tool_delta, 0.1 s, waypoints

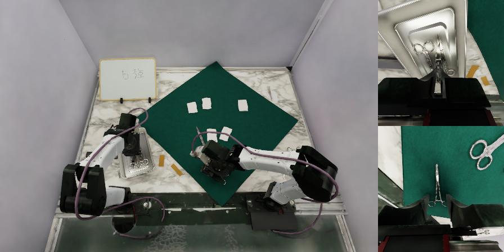R 128 932 285, -27 95 12, 45 1 90, 50. L -245 914 374, -2 95 30, 100 -1 7, 12. Camera 950, 0 87 49, 100 0 0

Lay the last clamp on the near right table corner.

R504499508499503500501 L505495500503503495488
